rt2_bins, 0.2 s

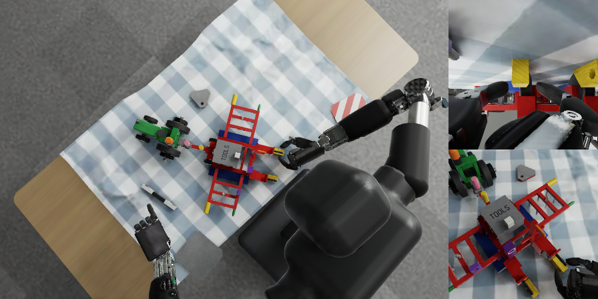R 230 -95 30, 69 46 -55, -56 83 0, 31, tips 16 22 146, -1 78 139, -2 40 81, -17 39 79, -33 39 78. L 382 325 144, 64 -29 -71, 56 -45 69, 42, tips 6 20 147, 21 85 138, 14 40 79, 28 40 75, 44 41 72. Camera 292 112 1104, 7 -7 -99, -70 -72 0

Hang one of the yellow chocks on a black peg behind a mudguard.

0 129 128 125 128 128 128 182 128 128 128 128 128 128 128 128 128 128 128 128 128 128 128 128 128 128 128 128 128 128 128 128 128 128 128 128 128 128 128 128 128 128 128 128 128
